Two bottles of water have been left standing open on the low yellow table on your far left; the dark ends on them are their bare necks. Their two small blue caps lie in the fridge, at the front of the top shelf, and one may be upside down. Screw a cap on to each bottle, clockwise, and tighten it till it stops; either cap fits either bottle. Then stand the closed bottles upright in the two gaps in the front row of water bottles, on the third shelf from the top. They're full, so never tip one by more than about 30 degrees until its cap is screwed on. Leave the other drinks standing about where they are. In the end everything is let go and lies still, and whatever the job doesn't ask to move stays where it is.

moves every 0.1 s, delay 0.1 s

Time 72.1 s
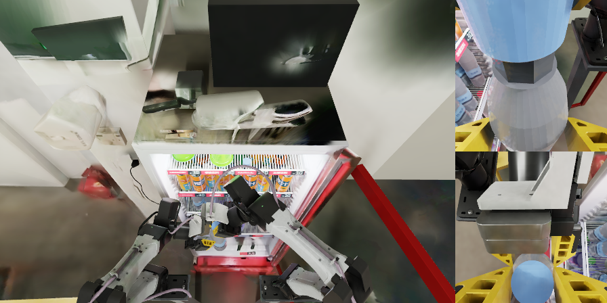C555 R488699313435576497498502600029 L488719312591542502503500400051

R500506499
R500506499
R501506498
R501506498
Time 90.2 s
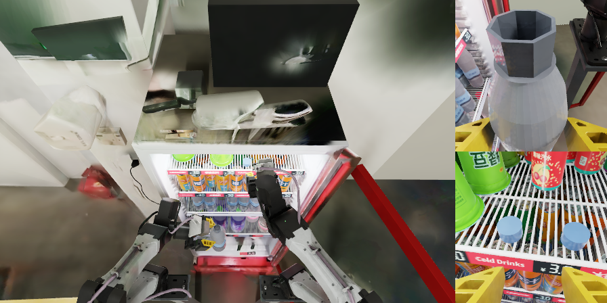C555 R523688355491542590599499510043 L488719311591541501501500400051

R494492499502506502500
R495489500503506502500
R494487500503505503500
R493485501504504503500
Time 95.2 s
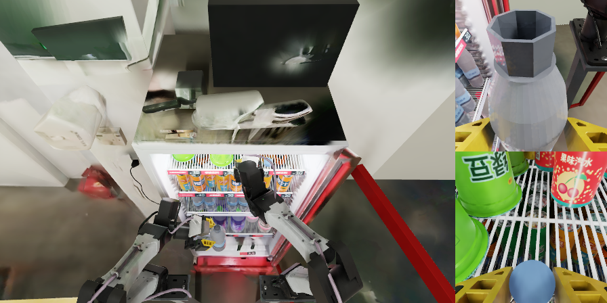C555 R516693372494540592600501506029 L488719311591541501501500400051

R501493499
R501486499
R501481492
R502478485
R503481470
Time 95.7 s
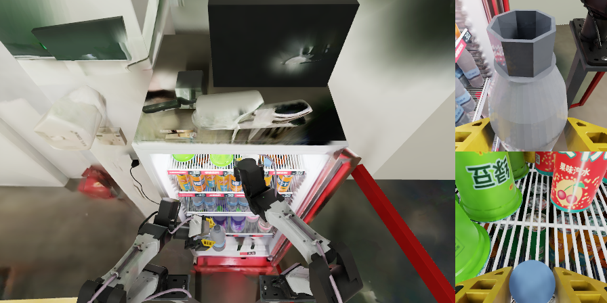C555 R517690371494542591600499507029 L488719311591541501501500400051

R503482461503501502490
R502489466502502502490
R501505467499496500490
R498519466496490498490
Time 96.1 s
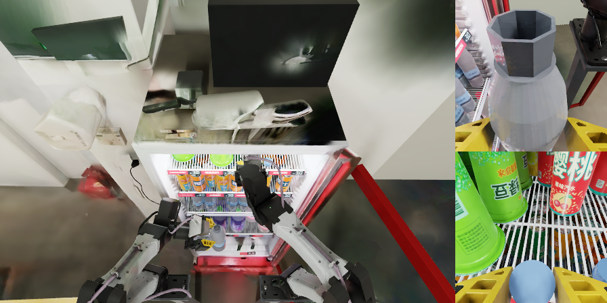C555 R516682361491538592600501509029 L488719311591541501501500400051

R493519463496482498490
R486517464496476497490
R482519467496472496490
R480521468495470496490
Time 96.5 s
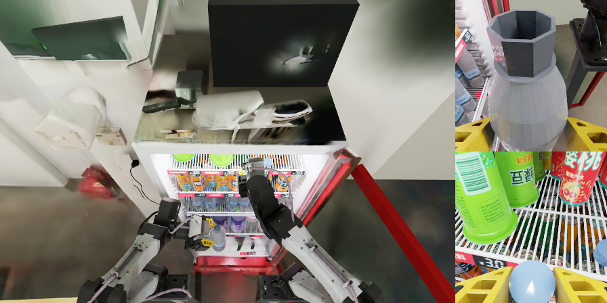C555 R514682353476537590597501526029 L488719311591541501501500400051

R480521469495470496490
R480520468495469496490
R479520467496469496490
R480520466496468496490
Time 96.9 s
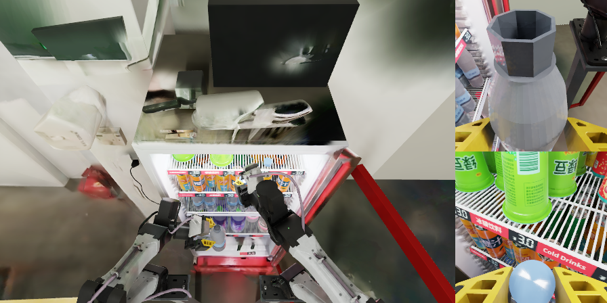C555 R510683346454539580587500550029 L488719311591541501501500400051

R480520465496468497490
R480520465497468497490
R480519463497468498490
R481519462497468498490
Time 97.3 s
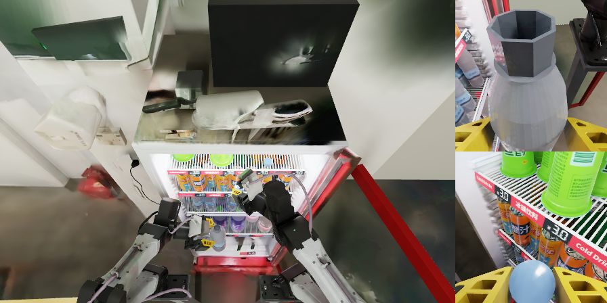C555 R506685337433542562567498574029 L488719311591541501501500400051

R483518462498468499490
R484516462498468500490
R484515461498467501490
R484514461499467502490
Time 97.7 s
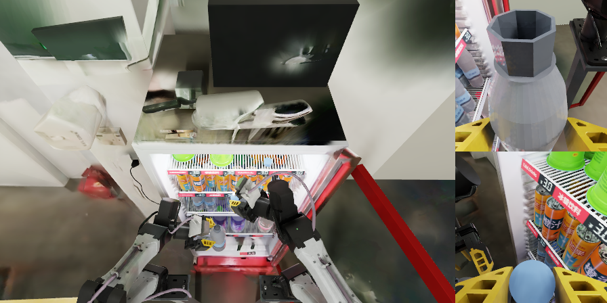C555 R503687330421544543548499588029 L488719311591541501501500400051

R485511462500468503490
R486508462501468504490
R487507462501468505490
R488504463502469506490
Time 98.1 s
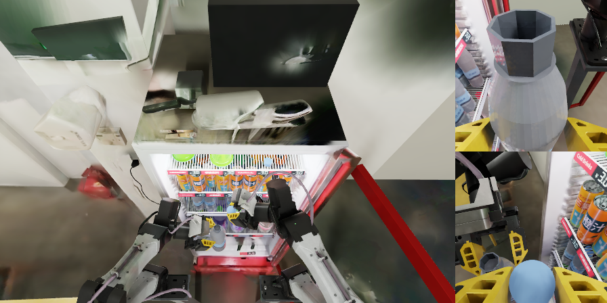C555 R500692320412545517521503598029 L488719311591541501501500400051

R484500471504475507490
R481499479505482507490
R482500484502488506490
R484507485498492503490
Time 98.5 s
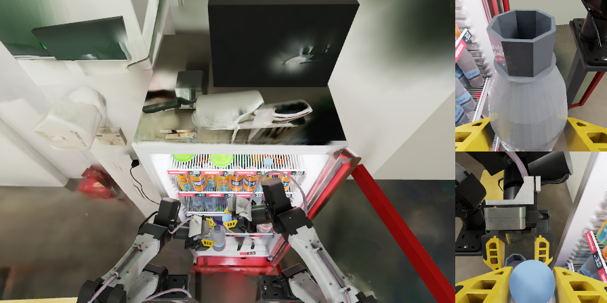C555 R495691316408539504502495600029 L488719311591541501501500400051

R487513487494495501490
R490517487492497500490
R493520489491499499490
R495521490491500498490
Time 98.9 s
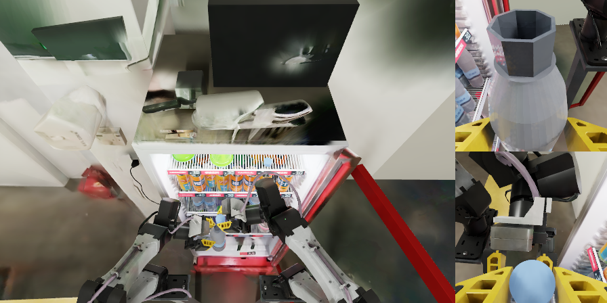C555 R491691315407536501498493600029 L488719311591541501501500400051

R495521491491500498490
R495522491492500498490
R496522491492500497490
R498520490492500497490
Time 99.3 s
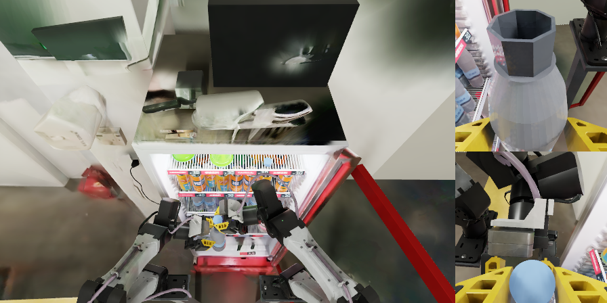C555 R489692315407536501498494600029 L488719311591541501501500400051

R500518491492500497490
R501517491493499498490
R501516491493499498490
R501516491493499498490
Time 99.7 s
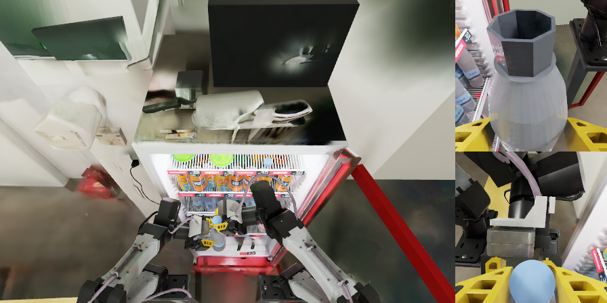C555 R489694315407537501499495600029 L488719311591541501501500400051

R500512492495499499490
R500507495497499499490
R500502497
hold
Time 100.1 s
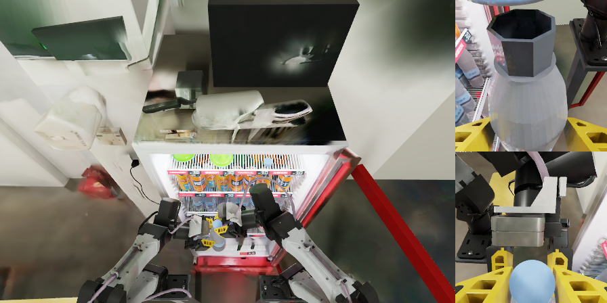C555 R489697313408539499498500600029 L488719311591541501501500400051

hold
R500501498
R500503498
R500504498
R500505498
R499503499
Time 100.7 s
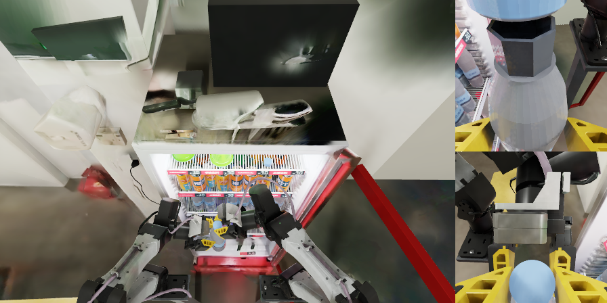C555 R489698312408539498498501600029 L488719311591541501501500400051

hold
hold
hold
hold
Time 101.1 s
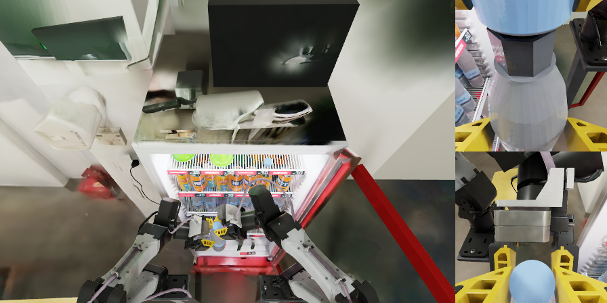C555 R489698312408539498498500600029 L488719311591541501501500400051

hold
R500500500
R500501500
R500501500
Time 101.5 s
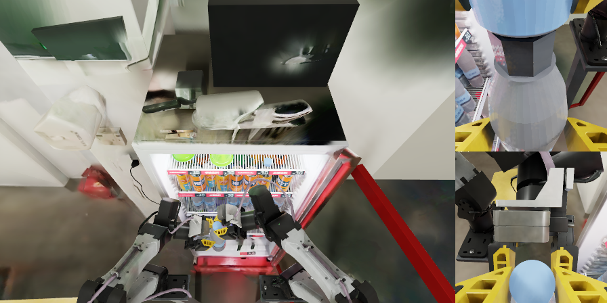C555 R489699312408539498498500600029 L488719311591541501501500400051

R500502500
R500502500
R500503500
R500503501
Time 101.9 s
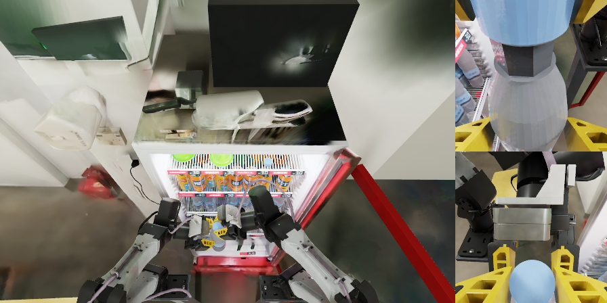C555 R489699312408539498498500600029 L488719311591541501501500400051

R500504501
R500505500
R501506500
R500506500
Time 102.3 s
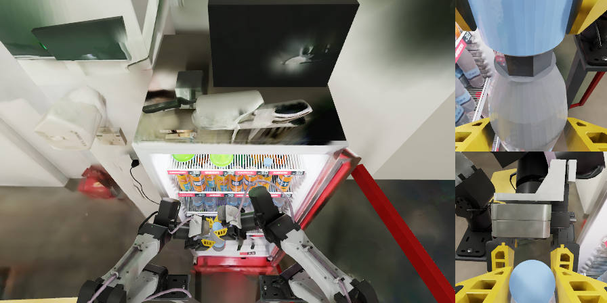C555 R489701312408539498498499600029 L488719311591541501502500400051

R500506500
R500507500
R500507500
R500506500
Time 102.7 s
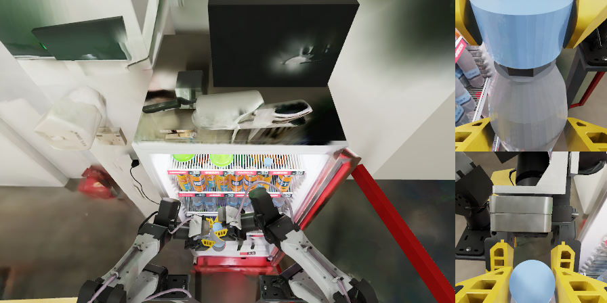C555 R489702312408538499498499600029 L488719311591541501502500400051

R500505500
R500504500
R500504500
R500504500
R500504500
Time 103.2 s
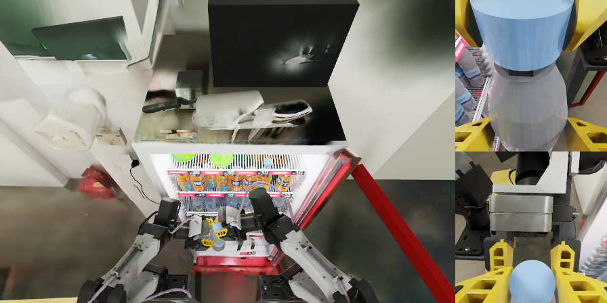C555 R489702312408538499498499600029 L488720311591542502502500400051

R500504500
R500503499
R501503499 L501498499
R501502499 L501498499
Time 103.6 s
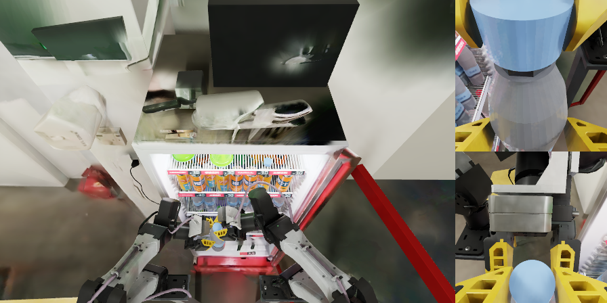C555 R488702313408538499498499600029 L488720311591542502502500400051

R500502499 L501498499
R500502499 L501498499
R501502499 L501498499
R501502499 L501498499
R500502499 L501498499
R500502499 L501498499
R500502499 L501498499
L501498499
R500501500499500500531 L501498499
R500500500499500500531
R508500500499500500532
R515491502503500502509 L499503501
R523496504506499505512 L498505503500497504490
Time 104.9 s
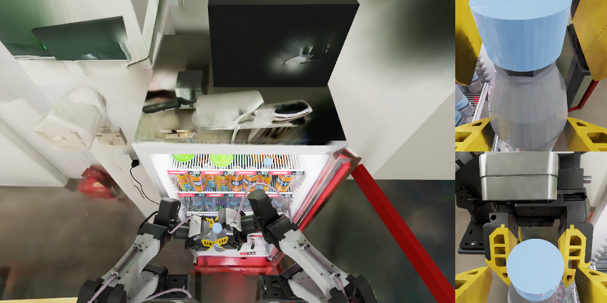C555 R492708311409542496500508600069 L488718311592539500500499400051

R527500505509499508509 L498505503501497504490
R523510503510497510508 L497505503501497503490
R517516502510496511500 L498505502500498503490
R511513502510495510500 L499505501
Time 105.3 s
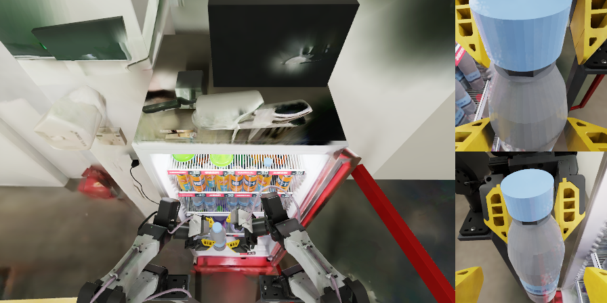C555 R500715311408538498501509600078 L488718311591540502502500400051

R505515504510496510500 L499504500
R500518506511497510500 L499503500
R500517504507498508500 L500502499
R493517503503499507500
